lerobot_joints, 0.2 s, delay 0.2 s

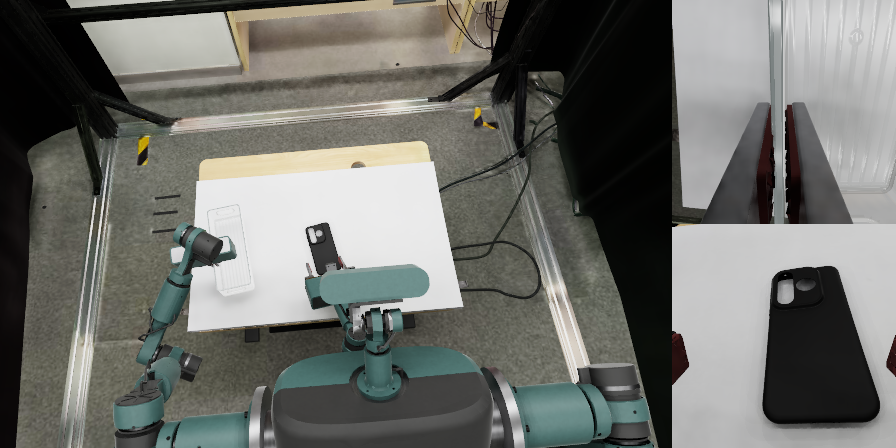R joints 145 -130 49 45 -77 -42 -102, 430 81 71, 84 24 -49, 19 -97 -16, 86. L joints -156 -79 118 -105 -17 114 -40, 452 392 99, 8 2 -100, 14 -99 -1, 3. Camera 32 56 1288, 39 -1 -92, -8 -100 -2
{"right_j1.pos": 144.9, "right_j2.pos": -130.3, "right_j3.pos": 48.8, "right_j4.pos": 45.2, "right_j5.pos": -76.9, "right_j6.pos": -42.4, "right_j7.pos": -101.6, "right_grip.pos": 100, "left_j1.pos": -156.0, "left_j2.pos": -79.4, "left_j3.pos": 117.9, "left_j4.pos": -104.7, "left_j5.pos": -16.9, "left_j6.pos": 113.8, "left_j7.pos": -40.2, "left_grip.pos": 3}

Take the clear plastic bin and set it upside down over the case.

{"right_j1.pos": 132.7, "right_j2.pos": -126.2, "right_j3.pos": 40.6, "right_j4.pos": 66.8, "right_j5.pos": -64.9, "right_j6.pos": -36.5, "right_j7.pos": -102.1, "right_grip.pos": 100, "left_j1.pos": -156.0, "left_j2.pos": -79.4, "left_j3.pos": 117.9, "left_j4.pos": -104.7, "left_j5.pos": -16.9, "left_j6.pos": 113.8, "left_j7.pos": -40.2, "left_grip.pos": 0}
